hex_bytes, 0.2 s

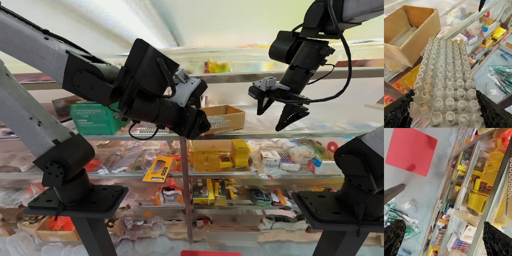R 219 140 402, -31 93 17, -23 -25 94, 83. L 12 132 369, 65 45 61, 64 11 -76, 63. Camera 598, -1 37 93, 100 4 0

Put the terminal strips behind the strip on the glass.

80480480F7F280D7FE1FC7D97687A89327DD6E0C2D
